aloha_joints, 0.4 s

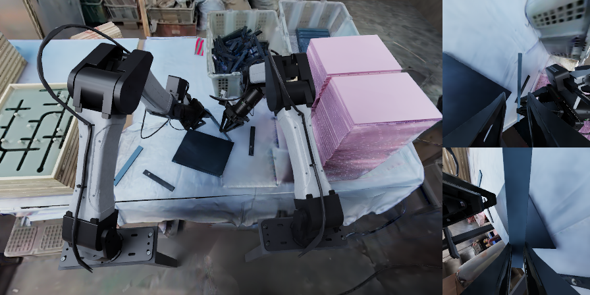R joints 7 162 118 -66 -41 -30, 405 -73 89, -33 62 -71, 34 -62 -70, 21. L joints -18 139 71 14 29 -57, 443 -5 110, 33 -62 -71, 35 -62 70, 35. Camera -72 -4 768, 50 -7 -86, -7 -100 4
[-0.320, 2.433, 1.238, 0.244, 0.505, -0.988, 0.36, 0.117, 2.821, 2.052, -1.147, -0.717, -0.518, 0.22]

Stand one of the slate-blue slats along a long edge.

[-0.361, 2.526, 1.343, 0.251, 0.478, -1.008, 0.34, 0.118, 2.813, 2.048, -1.144, -0.713, -0.520, 0.00]
